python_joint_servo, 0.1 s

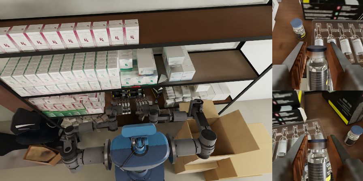R joints -24 81 -96 10 89 96, 462 -139 101, 83 -5 -55, -10 -99 -6, 20. L joints 23 69 -105 -21 85 -89, 469 175 99, 72 0 -69, 2 -100 2, 20. Camera -175 25 1278, 56 -4 -83, -9 -100 -1
right.servo_j([-0.412, 1.405, -1.678, 0.177, 1.558, 1.667])
right.gripper.move(0.020)
left.servo_j([0.396, 1.208, -1.831, -0.369, 1.477, -1.559])
left.gripper.move(0.020)

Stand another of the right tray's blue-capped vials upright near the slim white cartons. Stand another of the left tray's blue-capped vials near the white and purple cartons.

right.servo_j([-0.475, 1.378, -1.713, 0.060, 1.578, 1.687])
right.gripper.move(0.015)
left.servo_j([0.469, 1.183, -1.858, -0.234, 1.472, -1.573])
left.gripper.move(0.015)
